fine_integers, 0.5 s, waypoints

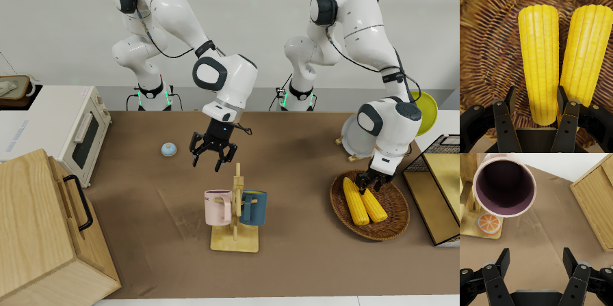R 623 -82 194, 55 -36 -76, 0 -90 43, 73. L 636 506 53, 21 6 -98, 18 -98 -2, 57. Camera 1072 -31 892, -59 3 -81, 2 100 2
62320,-8157,19376,26001,1673,7732,7283,63560,50578,5347,-30724,-2735,-3337,5686

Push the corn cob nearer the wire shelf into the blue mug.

65009,-14551,22545,24539,2731,6744,7340,63712,50538,3487,-30918,-2650,-3511,5702
